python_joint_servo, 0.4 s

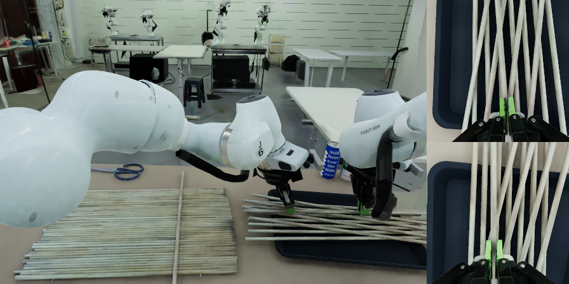R joints -20 0 19 -133 -14 132 100, 506 -444 54, 0 -18 -98, -100 -1 0, 6. L joints -41 42 -9 -75 -12 134 49, 503 -235 54, 0 -39 -92, -100 0 0, 6. Camera -89 -15 554, 89 0 -45, 1 -100 2
right.servo_j([-0.344, 0.003, 0.323, -2.318, -0.251, 2.297, 1.738])
right.gripper.move(0.006)
left.servo_j([-0.724, 0.737, -0.161, -1.310, -0.217, 2.334, 0.853])
left.gripper.move(0.006)

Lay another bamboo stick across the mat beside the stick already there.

right.servo_j([-0.339, -0.034, 0.321, -2.298, -0.225, 2.243, 1.714])
right.gripper.move(0.000)
left.servo_j([-0.724, 0.713, -0.160, -1.292, -0.213, 2.291, 0.841])
left.gripper.move(0.000)
